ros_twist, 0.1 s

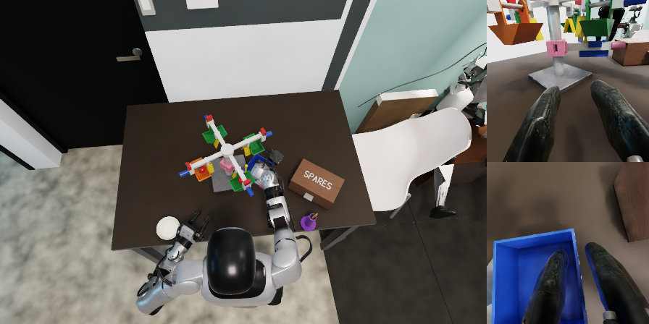R 421 -144 99, 45 -32 -83, -61 -79 -2, 18. L 232 124 102, 83 -56 -1, -56 -83 0, 30. Camera -102 -7 1198, 45 -2 -89, -4 -100 1

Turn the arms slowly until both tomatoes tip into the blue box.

right_twist: {linear: {x: 0.008, y: 0.006, z: 0.127}, angular: {x: 0.00, y: -0.05, z: 0.19}}
right_gripper: {position: 0.020}
left_twist: {linear: {x: 0.000, y: 0.000, z: 0.000}, angular: {x: 0.00, y: 0.00, z: 0.00}}
left_gripper: {position: 0.030}
